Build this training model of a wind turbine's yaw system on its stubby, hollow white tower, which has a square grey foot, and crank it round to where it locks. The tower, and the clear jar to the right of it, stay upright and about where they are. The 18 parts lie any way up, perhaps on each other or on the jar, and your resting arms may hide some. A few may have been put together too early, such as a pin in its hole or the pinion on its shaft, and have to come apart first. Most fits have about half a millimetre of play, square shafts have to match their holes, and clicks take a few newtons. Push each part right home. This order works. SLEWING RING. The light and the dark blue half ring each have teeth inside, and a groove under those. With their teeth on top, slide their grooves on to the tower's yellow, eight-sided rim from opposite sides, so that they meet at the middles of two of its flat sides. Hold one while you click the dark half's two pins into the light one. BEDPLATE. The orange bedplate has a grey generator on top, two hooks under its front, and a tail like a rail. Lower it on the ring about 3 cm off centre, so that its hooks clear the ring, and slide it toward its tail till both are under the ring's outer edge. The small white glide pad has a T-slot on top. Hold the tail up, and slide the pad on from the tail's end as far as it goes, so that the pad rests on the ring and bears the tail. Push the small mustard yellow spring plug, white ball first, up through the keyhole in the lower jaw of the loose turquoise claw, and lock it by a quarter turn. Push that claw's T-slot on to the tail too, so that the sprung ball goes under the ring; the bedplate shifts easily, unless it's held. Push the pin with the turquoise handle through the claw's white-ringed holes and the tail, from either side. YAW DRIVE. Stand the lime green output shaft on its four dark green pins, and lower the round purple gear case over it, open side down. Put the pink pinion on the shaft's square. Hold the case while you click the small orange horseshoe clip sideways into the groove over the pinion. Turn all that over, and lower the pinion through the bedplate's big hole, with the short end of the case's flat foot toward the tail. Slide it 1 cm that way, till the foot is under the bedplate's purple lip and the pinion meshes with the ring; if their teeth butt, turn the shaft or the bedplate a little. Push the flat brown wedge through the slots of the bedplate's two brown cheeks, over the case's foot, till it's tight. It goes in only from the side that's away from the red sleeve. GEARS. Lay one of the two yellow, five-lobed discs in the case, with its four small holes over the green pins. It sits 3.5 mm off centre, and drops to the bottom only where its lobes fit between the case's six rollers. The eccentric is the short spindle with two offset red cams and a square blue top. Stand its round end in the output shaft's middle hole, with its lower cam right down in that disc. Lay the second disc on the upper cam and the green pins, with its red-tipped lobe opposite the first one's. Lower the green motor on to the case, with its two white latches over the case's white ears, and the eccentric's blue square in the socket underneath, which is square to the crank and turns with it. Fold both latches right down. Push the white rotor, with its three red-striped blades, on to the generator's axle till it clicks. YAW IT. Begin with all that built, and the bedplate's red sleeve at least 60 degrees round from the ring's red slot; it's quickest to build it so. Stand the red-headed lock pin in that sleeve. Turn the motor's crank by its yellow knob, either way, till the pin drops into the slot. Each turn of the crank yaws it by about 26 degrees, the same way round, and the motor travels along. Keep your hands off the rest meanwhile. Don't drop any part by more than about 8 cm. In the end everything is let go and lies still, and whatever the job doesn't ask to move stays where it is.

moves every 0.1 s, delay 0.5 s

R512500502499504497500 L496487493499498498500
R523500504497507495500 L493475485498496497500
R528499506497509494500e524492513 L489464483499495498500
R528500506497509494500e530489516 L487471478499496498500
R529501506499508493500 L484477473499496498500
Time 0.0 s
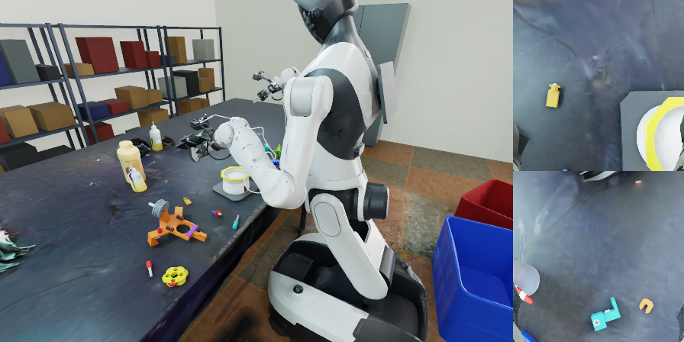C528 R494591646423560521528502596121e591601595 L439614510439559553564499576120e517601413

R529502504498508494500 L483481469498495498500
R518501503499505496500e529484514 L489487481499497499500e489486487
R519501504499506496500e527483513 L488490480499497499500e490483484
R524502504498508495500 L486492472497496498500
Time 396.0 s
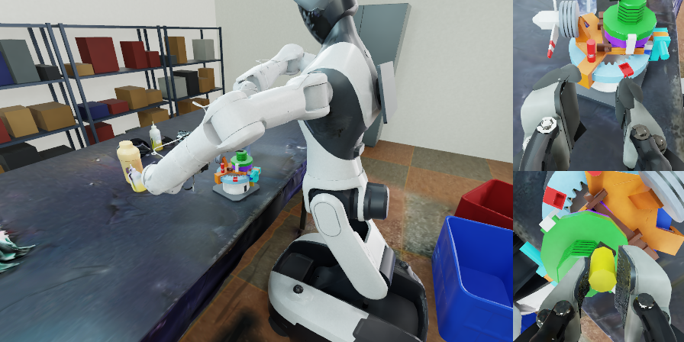C528 R472614523478597489451499587019e539527583 L448607477530522593595499470025e486544396

R521500495
R522500499
R522500504
R521500508
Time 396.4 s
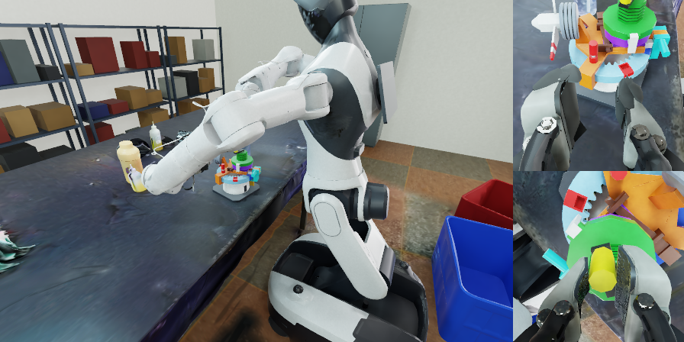C528 R476614516478597489452499588019e538529582 L448607477530522593595499470025e486544396

R517500512e510503518
R512500513e509504516
R508500510
R505500506
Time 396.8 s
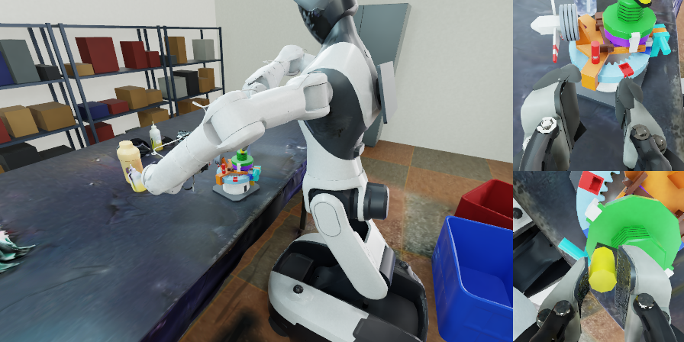C528 R483614515478597488451499587019e540528585 L448607477530522593595499470025e486544396

R503500505
R502500507
R502500508
R501500508
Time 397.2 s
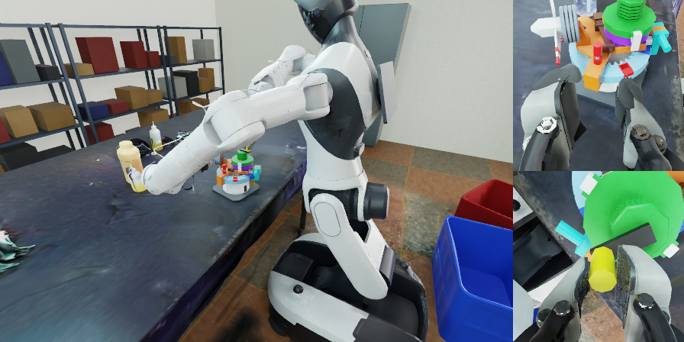C528 R489614519478597488451499587019e543528590 L448607477530522593595499470025e486544396

R501501508
R501501508
R501500506
R500500503
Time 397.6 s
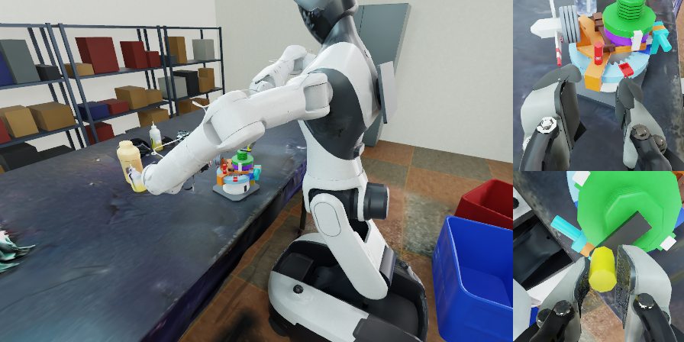C528 R490614522478597488451500587019e545528593 L448607477530522593595499470025e486544396

hold
hold
hold
R499500509
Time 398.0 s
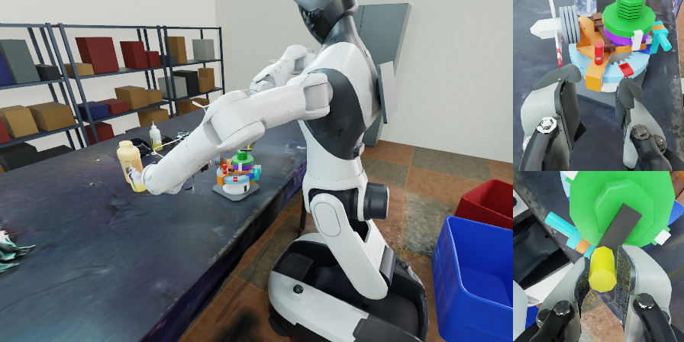C528 R490614524478597488451500587019e546528594 L448607477530522593595499470025e486544396

R497500518
R492500522
R488500520
R484500515
R481500512
R479500507
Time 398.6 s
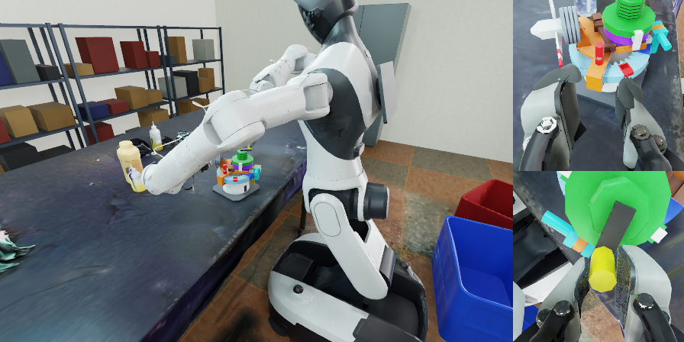C528 R490614525478597488450500587019e547528595 L448607477530522593595499470025e486544396

R479500503e492509494
R479501497e490510491
R480500492
R484500487
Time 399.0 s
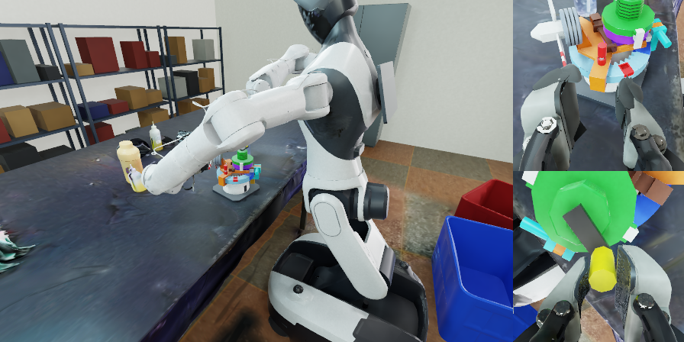C528 R485614533478597488450500587019e548528597 L448607477530522593595499470025e486544396

R487500484
R492500481
R496500480500500501508
R502500479
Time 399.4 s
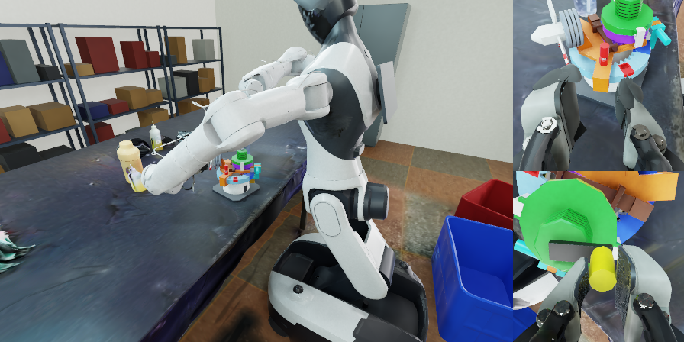C528 R477614534479597488451500587019e545530594 L448607477530522593595499470025e486544396

R506500479
R511501481e497507497
R515501483e499507500
R520501486
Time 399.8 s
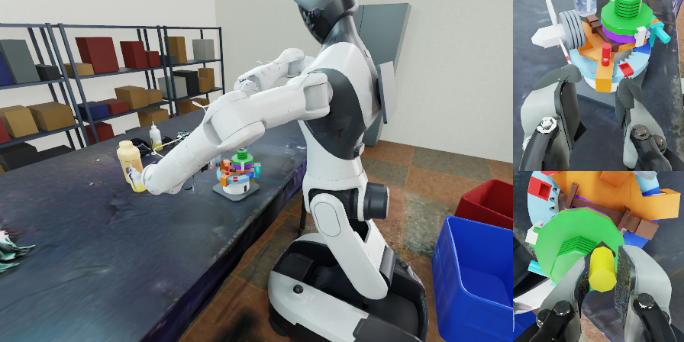C528 R473614529478597489451499587019e541531589 L448607477530522593595499470025e486544396

R521501492
R522501499
R522501503
R520501509
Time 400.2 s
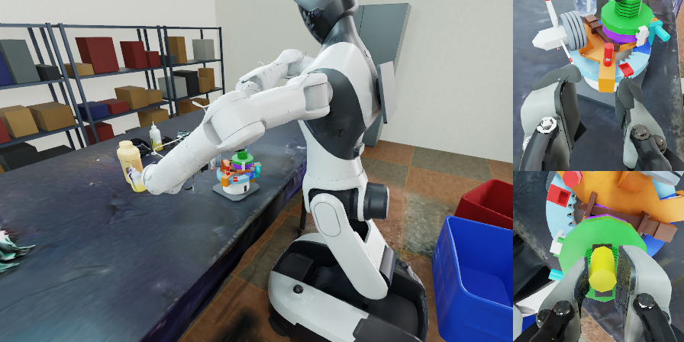C528 R475614522477597489451498587020e540532587 L448607477530522593595499470025e486544396

R518501513
R514501517
R511500519
R505500521e513505517
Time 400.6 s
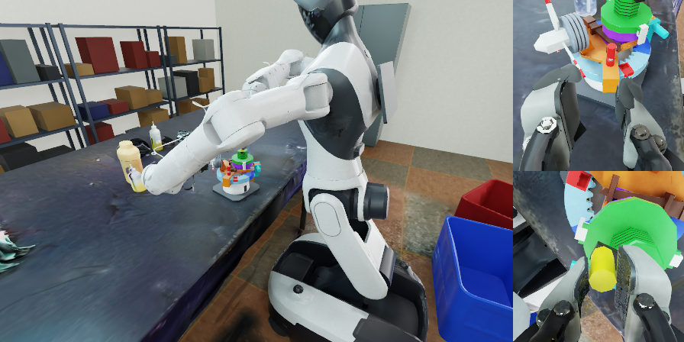C528 R483614519477597488451499587020e541533589 L448607477530522593595499470025e486544396

R501500522e512507515
R496501520
R492501520
R487500518
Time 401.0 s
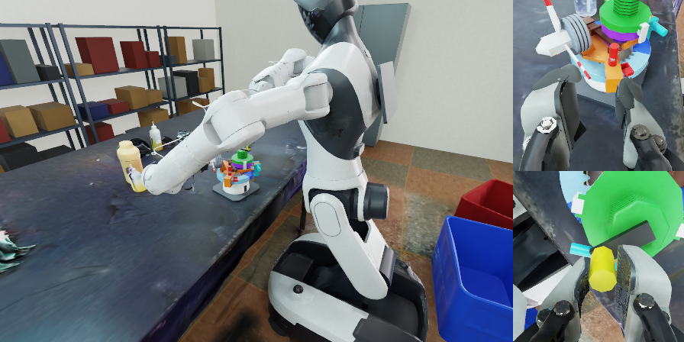C528 R489614525477597488451499587020e546532595 L448607477530522593595499470025e486544396

R483500516
R480500511
R479500507
R479500501
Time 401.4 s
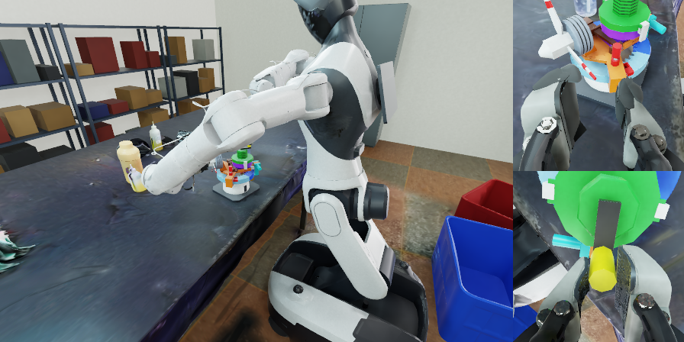C528 R489614532477597488450499587020e550533600 L448607477530522593595499470025e486544396

R479501497
R481500491e487509487
R483500487e487510486
R487500483
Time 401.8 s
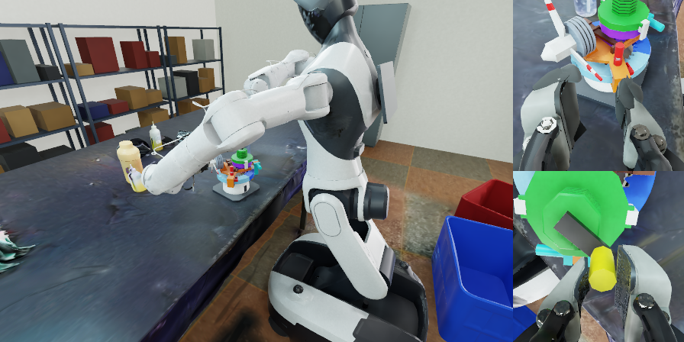C528 R482614538478597488450499587020e550534600 L448607477530522593595499470025e486544396

R491500481
R497500480
R501500478
R502501485
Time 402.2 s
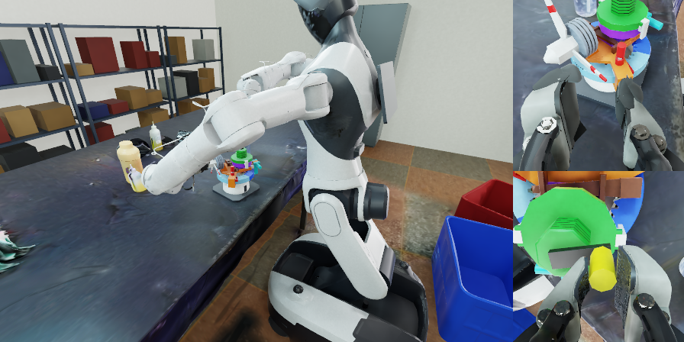C528 R475614537478597489451499587020e546535596 L448607477530522593595499470025e486544396

R505501487
R507501489
R509501486
R507501490
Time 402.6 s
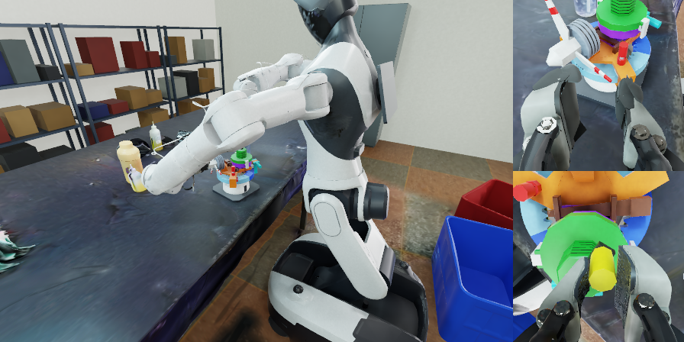C528 R472614530477597489451498587020e542537591 L448607477530522593595499470025e486544396

R507501493
R508501495
R509501495
R508501496
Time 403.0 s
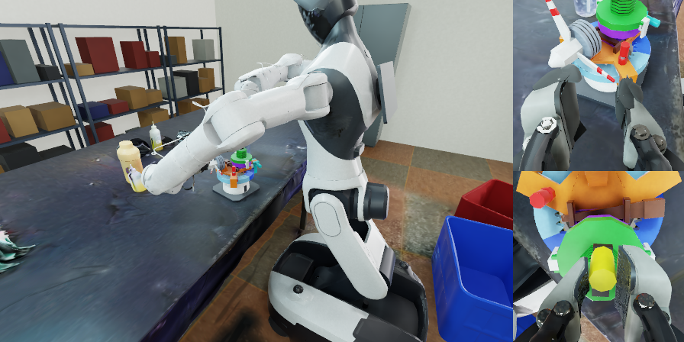C528 R473614526477597489452498587020e540537589 L448607477530522593595499470025e486544396

R508501497e501505503
R507501498e501506503
R504501498
R502501499
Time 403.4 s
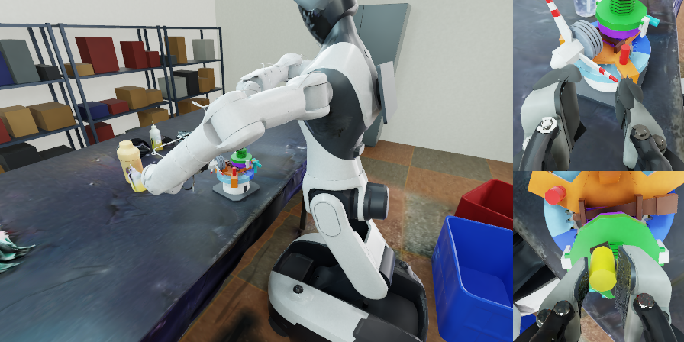C528 R475614523477597489451499587020e540537589 L448607477530522593595499470025e486544396

R502501499
R502501499
R502501499
hold
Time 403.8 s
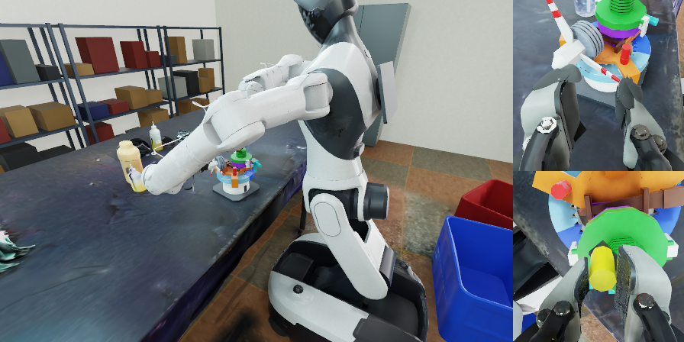C528 R477614523477597489451498587020e541538590 L448607477530522593595499470025e486544396

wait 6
R500501500500501500525
R500501500500501500525
R499500500500500500517
hold
hold
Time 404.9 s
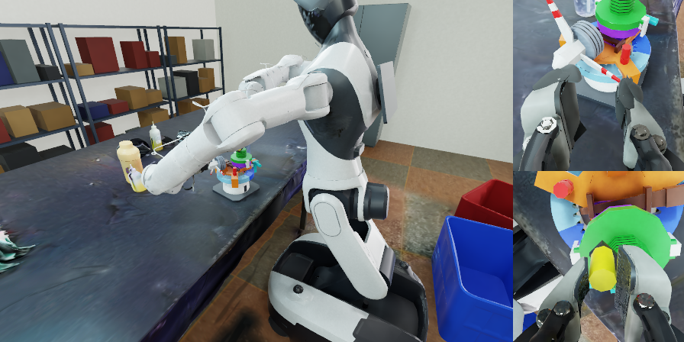C528 R478614522477597488451499587020e541538590 L448607477530522593595499470025e486544396

hold
hold
R502489501
R505479502
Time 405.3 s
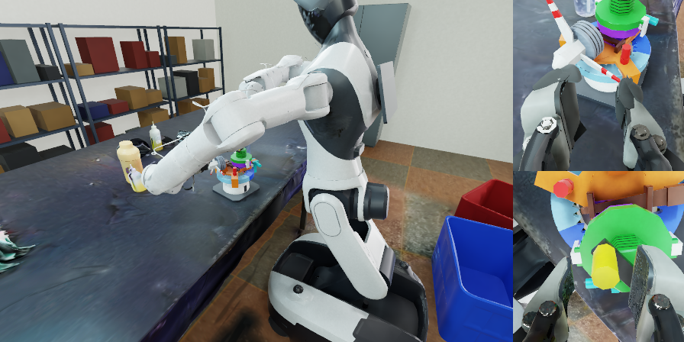C528 R478614522477597488451499587043e541538590 L448607477530522593595499470025e486544396

R508459505
R511446508
R505462506
R500486502
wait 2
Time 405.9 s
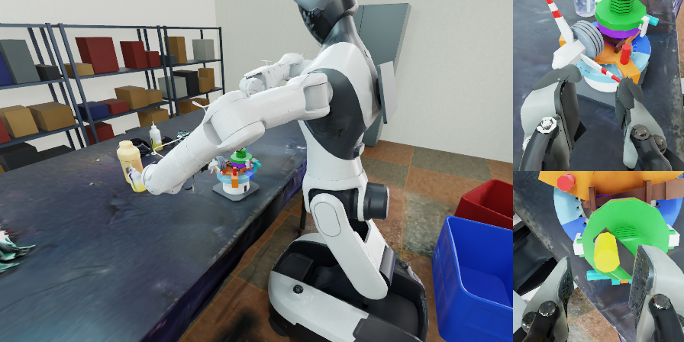C528 R480609523478597489451499587044e542535591 L448607477530522593595499470025e486544396

hold
hold
hold
hold
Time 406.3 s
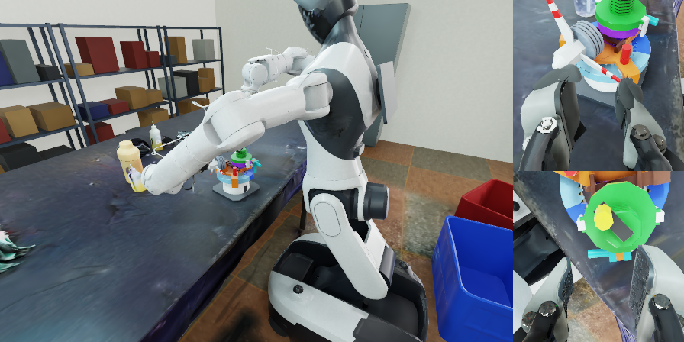C528 R482597524477597488451499587044e545529593 L448607477530522593595499470025e486544396

hold
hold
hold
hold
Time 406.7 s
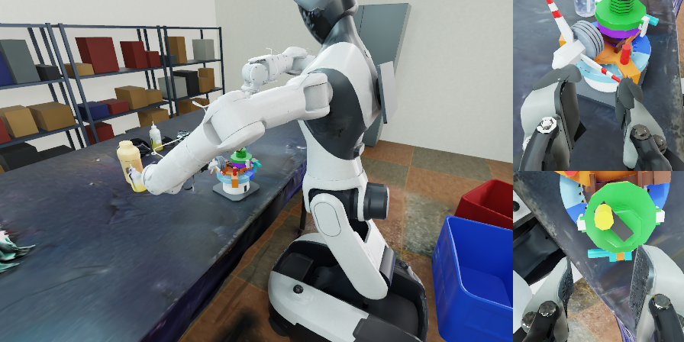C528 R482597524477597488451499587044e545529593 L448607477530522593595499470025e486544396

hold
hold
hold
hold
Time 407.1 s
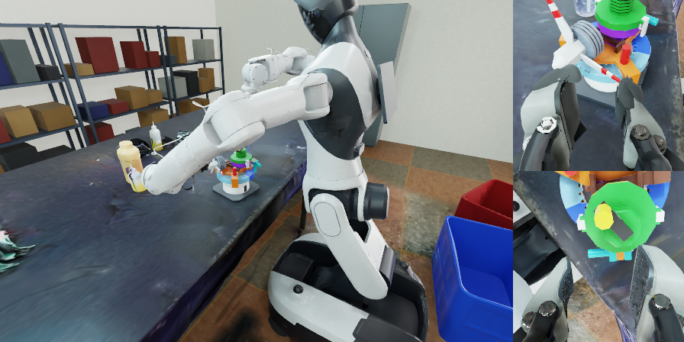C528 R482597524477597488451499587044e545529594 L448607477530522593595499470025e486544396

done
